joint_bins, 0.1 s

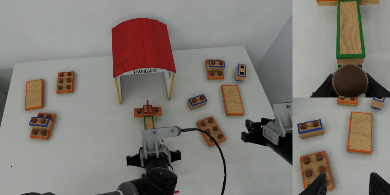R joints -2 48 -34 1 34 -1, 250 -291 197, 72 -1 -70, -1 -100 0, 42. L joints -72 103 -58 55 49 -107, 243 -3 104, 63 0 -78, 0 -100 0, 26. Camera 31 36 772, 50 -6 -86, -11 -99 0

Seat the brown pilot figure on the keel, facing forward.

128 128 128 128 128 128 117 130 128 129 131 126 127 0
